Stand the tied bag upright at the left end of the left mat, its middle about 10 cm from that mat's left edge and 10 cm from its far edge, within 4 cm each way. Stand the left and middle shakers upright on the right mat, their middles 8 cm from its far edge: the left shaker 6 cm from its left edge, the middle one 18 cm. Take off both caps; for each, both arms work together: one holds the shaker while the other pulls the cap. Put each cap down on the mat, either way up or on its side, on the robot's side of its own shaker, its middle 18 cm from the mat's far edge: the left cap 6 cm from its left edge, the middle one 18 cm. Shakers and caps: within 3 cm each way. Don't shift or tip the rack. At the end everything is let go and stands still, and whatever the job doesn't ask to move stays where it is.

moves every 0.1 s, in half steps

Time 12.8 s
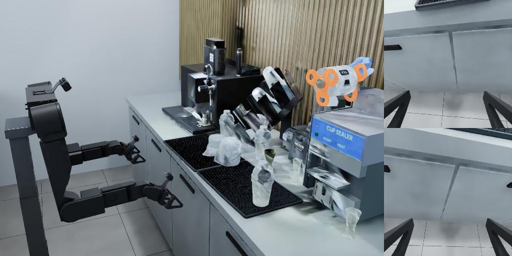C520 R486724613580554526540484410099e381700558 L428723736573552544543514411099e319700691

R485484504504496495500 L507484485497506501460 B500500498
R468472512509492491500 L516470470497512503460
R443448518515486483500 L527440451497518503460
R429440520517482482500 L536420442497522503477
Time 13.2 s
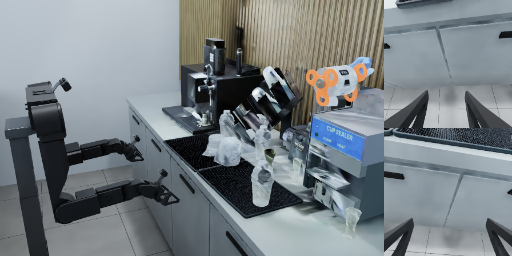C520 R482718616582547533543486411099e378700557 L429721730573559536536512408049e319700691

R416422525522478477500 L548394430496528500493
R414408524525476474500 L554384421496532500500
R411406525526474477500 L553380419497532501500
R412410523528474478500 L552384416497532503500
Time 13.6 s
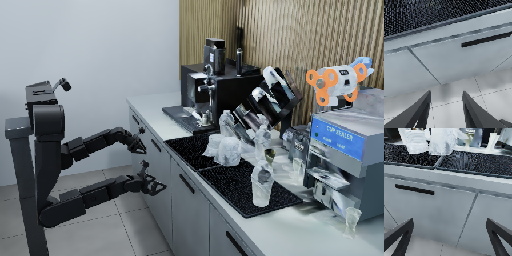C520 R463701622580524555558495419099e365699548 L438703712574566514513507401042e329698696

R425420520524478480500 L553384414497532503500
R435436516519480487500 L553386408497532503500
R452452513515484491500 L554388406497532503500
R464462507510490492500 L552390405497532505500
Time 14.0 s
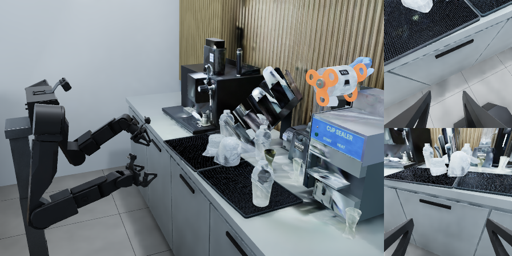C520 R453690625574509566566499425099e359697544 L445686697570571498493504400042e344695698

R479480503506494496500 L551394409499530506500
R486494502 L551396409497530505500e606422562
R494500499 L543414421497528505500e586398605
R494500499 L533438458514522508500
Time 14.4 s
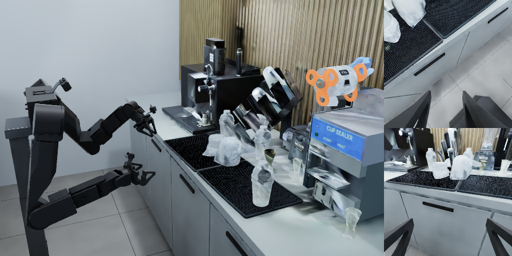C520 R451688626573506568568500427099e358697543 L454664676564574479470499405042e366680709

R495500498 L524462476509512509500
R494500499 L521472468503512508500e544434538
R496500500 L511488485502506505500e523458526
L508494510
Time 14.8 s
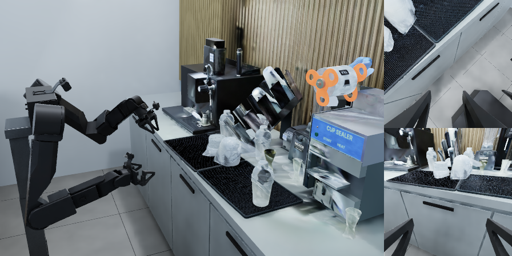C520 R451688625573507568568500427099e358697542 L457659671560576476462500407042e373669717

L504502511
L503502508
L503504508
L503502508
L504502506
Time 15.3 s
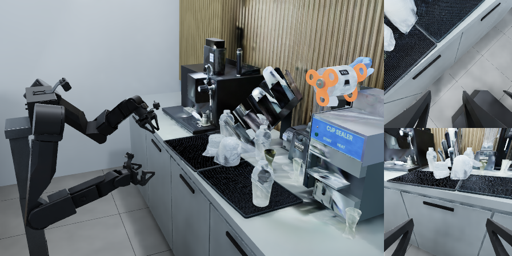C520 R451688625573506568568500427099e358697542 L457659671560577476463500407042e373668717

L502502505
hold
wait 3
B505499500
B510499500
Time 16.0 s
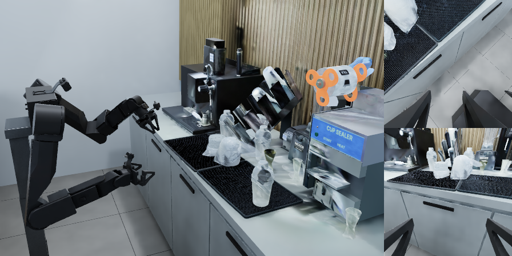C520 R451688625573506568568500427099e358697542 L457659672559577477463500407042e373668717

B515498499
B518498499
B520497499
B520497498
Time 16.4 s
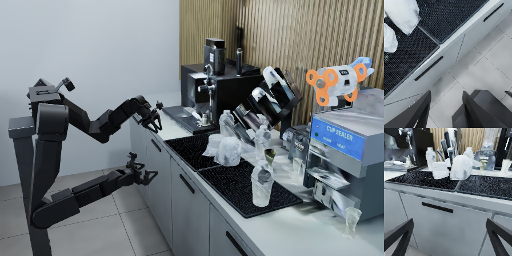C520 R454688627573507568568500427099e362697544 L461659673559577477463500407042e377668718

B520497498
B520497498
B520497498
B520497498
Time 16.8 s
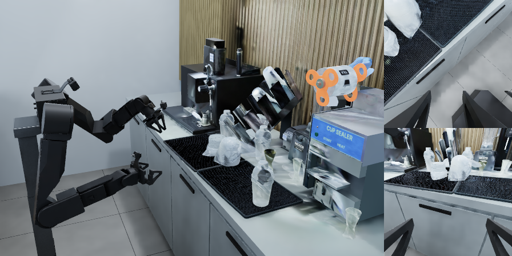C520 R459688628573507568568500427099e366697545 L466659674559577476463500407042e382668720

B520497498
B520497499
B520497499
B520496498
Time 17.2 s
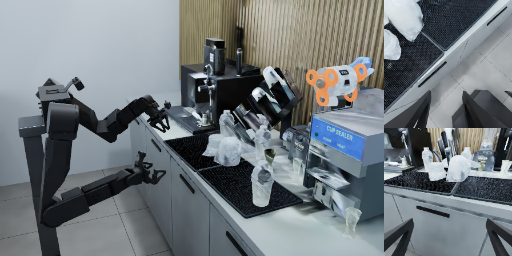C520 R463688629573507568568500427099e370697546 L470659675559577476463500407042e386668721

B520496498
B520496498
B520497498
B520497498
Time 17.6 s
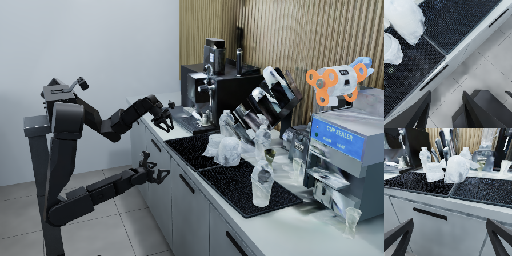C520 R468688630574507567568500426099e374697547 L475659676559577476463500407042e391668722

B520497498
B520497498
B521497498
B521497498
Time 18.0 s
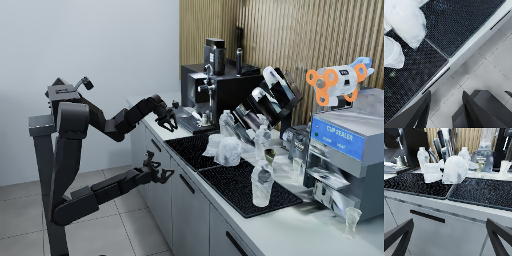C520 R473688631574507567567500426099e379697549 L480659677559577476462500407042e397668723

B521497498
B520497499
B520497499
B520497498
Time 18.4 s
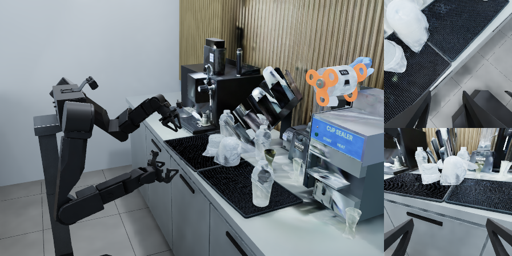C520 R478688632574507567567500426099e384697550 L485659678559577476462500407042e402668725

B520497498
B520497498
B520496498
B520496498
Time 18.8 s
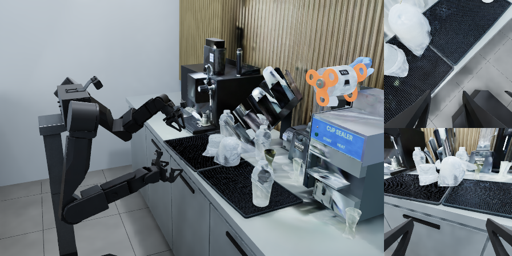C520 R482688633574507567567500426099e388697551 L489659679559577475462500408042e406668726

B520496498
B520497498
B520497498
B520497498
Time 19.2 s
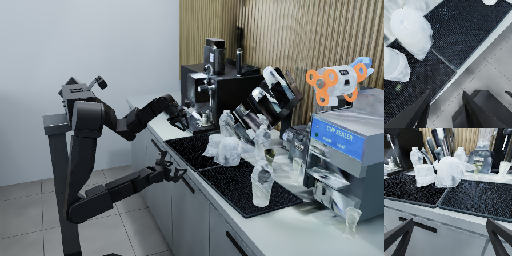C520 R487688633574507566567500425099e392697552 L494659680559577475461500408042e411668727

B520497499
B520497499
B520497498
B520497498
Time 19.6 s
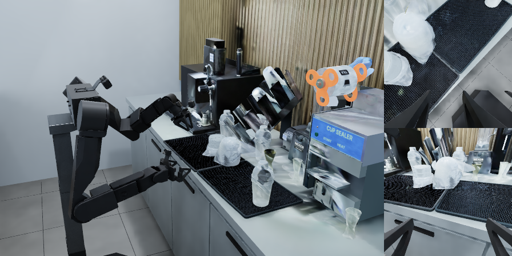C520 R492688634575507566566500425099e397697554 L500659681559577475461500408042e417668728

B520497498
B520497498
B520497498
B520497498
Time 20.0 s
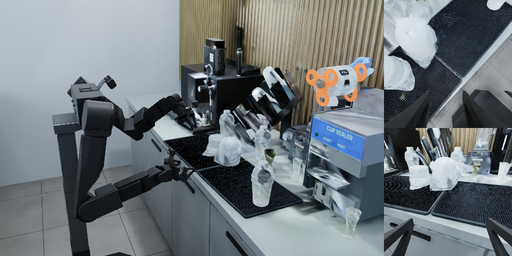C520 R496688635575507566566500425099e401697555 L505659682559577475461500408042e422668729

B520497498
B520497498
B521497498
B521497499
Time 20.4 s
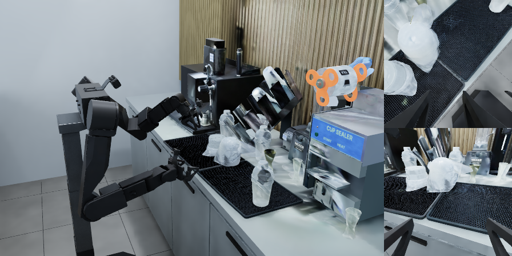C520 R501688636575507566566500425099e406697556 L509659682559577475461500408042e427668730

B521496498
B520496498
B520496498
B520497498
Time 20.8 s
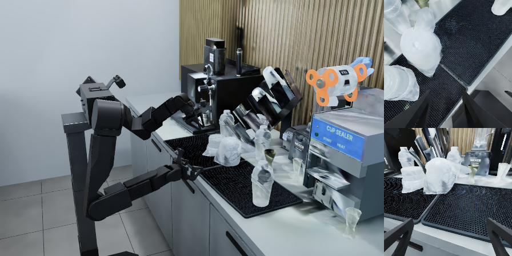C520 R506688637575507565566500425099e410697557 L514659683559577474460500408042e432668731

B520497498
B520497499
B520497499
B520497498
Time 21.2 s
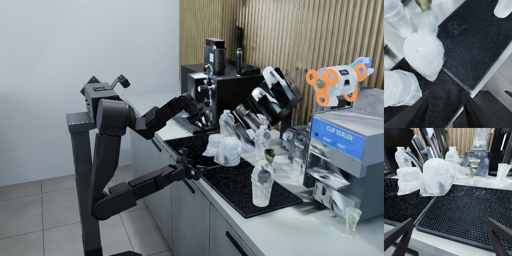C520 R510688638575507565565500424099e414697558 L519659684559577474460500408042e436668732

B520497498
B520497498
B520497498
B520497498
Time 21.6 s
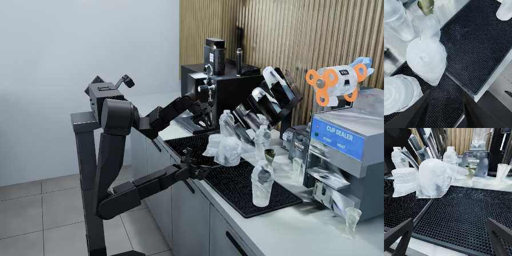C520 R515688639576507565565500424099e419697559 L524659685558577474460500409042e442668733

B520497498
B520497499
B520497499
B520497498
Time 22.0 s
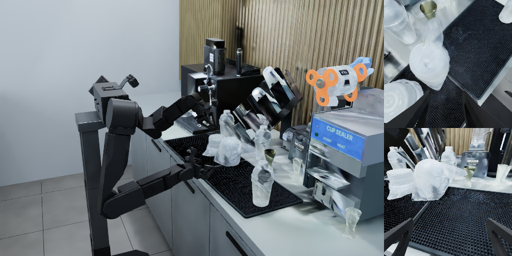C520 R520688640576507565565500424099e424697561 L529659686558577474459500409042e447668735

B520497498
B520497498
B520496498
B521496498
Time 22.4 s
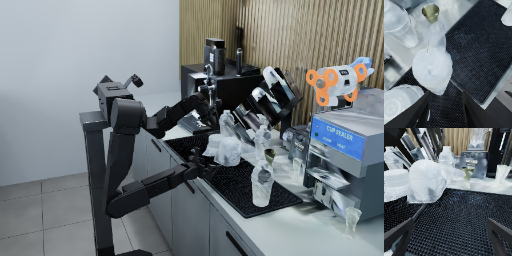C520 R525688640576507565565500424099e428697562 L534659686558577474459500409042e452668736

B521496498
B521497498
B520497499
B520497498
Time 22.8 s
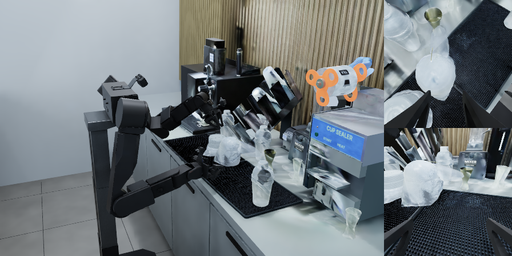C520 R530688641576507564564500424099e433697563 L539659687558577474459500409042e457668736

B520497498
B520497498
B520497498
B520497499
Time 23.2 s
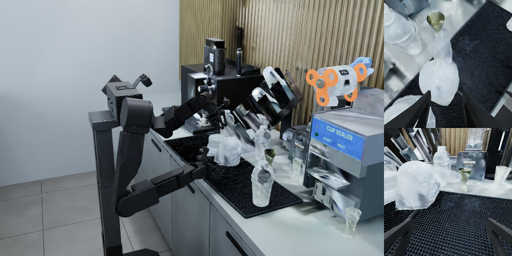C520 R534688642577507564564500423099e437697564 L543659688558577473459500409042e462668737

B520497498
B520497498
B515497499
B510498499
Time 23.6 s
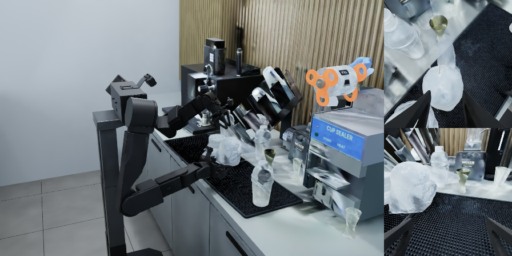C520 R539688643577507564564500423099e441697565 L548659688558577473458500409042e466668738

B506499499
hold
hold
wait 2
L515512499
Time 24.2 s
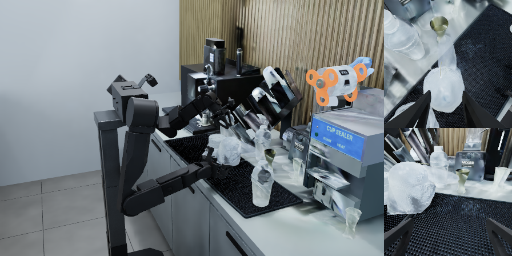C520 R539688643577507564564500423099e442697565 L549659689559576473458500409042e468668739

L529528498
L544550498e510478513
L553564495e515474512
L551568501507500505500
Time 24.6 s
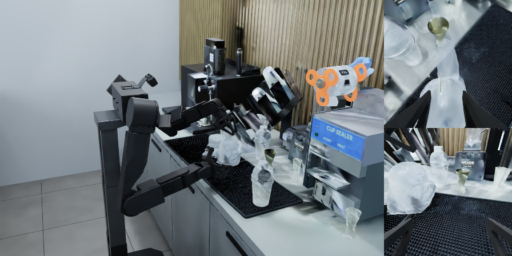C520 R539688643577507564564500423099e442697565 L558669687559576472458500409042e469666739

L549562502
L536552490
L527538480
L515518484500502500460e510492495
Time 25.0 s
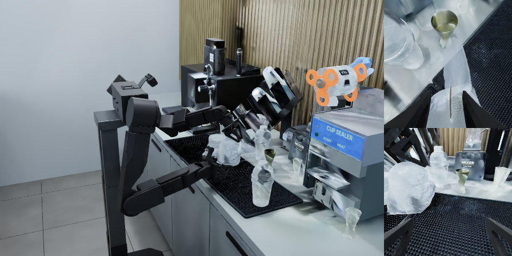C520 R539688643577507564564500423099e442697565 L564678687559577474459500409035e471666737

L505506491500500500460e506490502
L501498496500500500472
L498502499502500501492
hold
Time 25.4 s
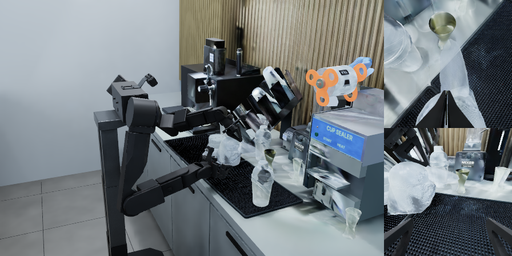C520 R540688643577507564564500423099e442697565 L565678686559576474459500409002e472665737

hold
hold
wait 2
L498484499
L496468499
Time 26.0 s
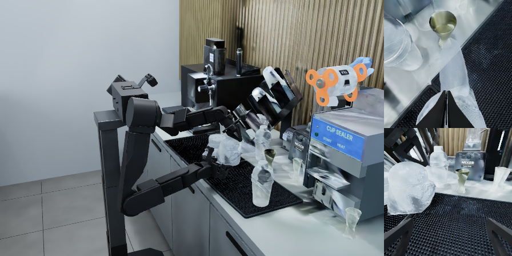C520 R540688643577507564564500423099e442697565 L564678686558578475459501409002e472664737

L497460497
L500450494498502495498
L504454491496502494498
L507466494497502492498e507482509
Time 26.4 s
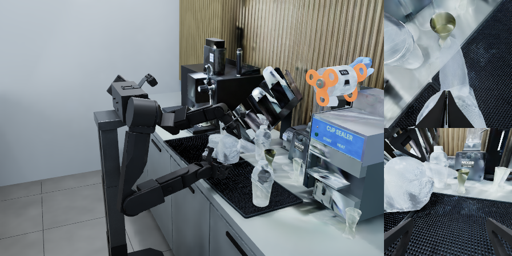C520 R540688643577507564564500423099e442697565 L563674686557578474459500409002e473663738

L505476493498502495498e505486508
L503480499
L504478495
L505478493498502495498
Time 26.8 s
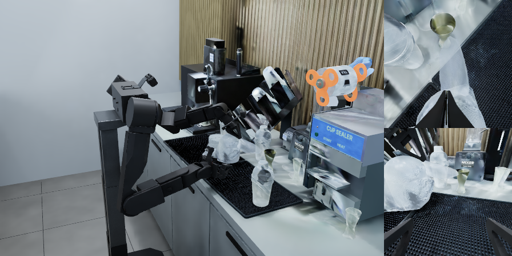C520 R540688643577507564564500423099e442697565 L563674686557578475459500409002e473662739

L504480495
L503486497
L501494496
L500498496
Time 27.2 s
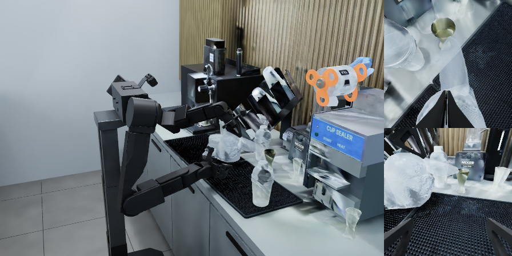C520 R540688643577507564564500423099e442697565 L564672686558577474459500409002e474661739

hold
L493478495
L488458493
L480424490
L475404488e519450522
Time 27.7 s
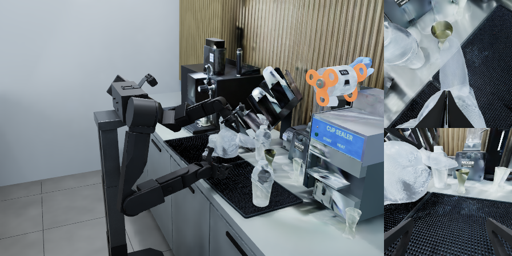C520 R540688643577507564564500423099e442697565 L561663685557578473459498409002e475658741

L460396504e507438542
L447398531507502494498
L440434573
L438460590e434464588
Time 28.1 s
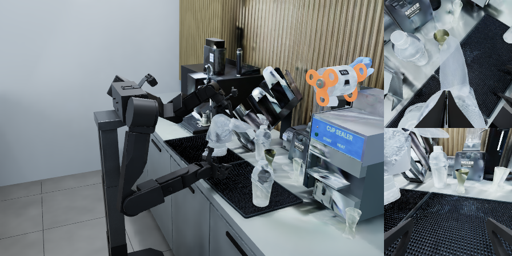C520 R540688642577507563564500423099e442697565 L551646691557577471457498410002e472649750

L438486611e411462598
L442496623507498498498
R511502515500502500500 L444502613
R522504532 L444504611
